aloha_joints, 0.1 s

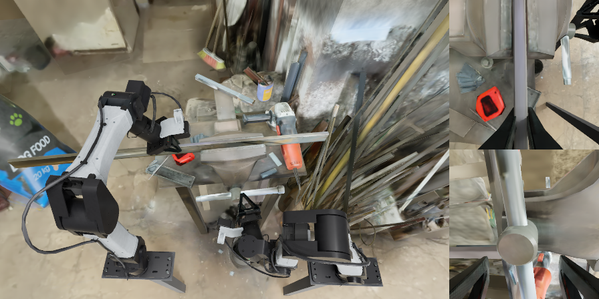R joints 84 119 26 73 68 -66, 187 -2 54, 96 26 -13, 15 -6 99, 66. L joints -4 93 87 -77 33 76, 302 198 200, 6 -54 -84, -99 -13 2, 10. Camera -120 39 892, 52 2 -86, 3 -100 -1
[-0.069, 1.622, 1.512, -1.345, 0.568, 1.333, 0.11, 1.474, 2.078, 0.451, 1.277, 1.180, -1.149, 0.67]

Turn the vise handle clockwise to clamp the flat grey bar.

[-0.069, 1.622, 1.512, -1.345, 0.568, 1.333, 0.00, 1.421, 2.020, 0.430, 1.163, 1.140, -1.161, 0.67]
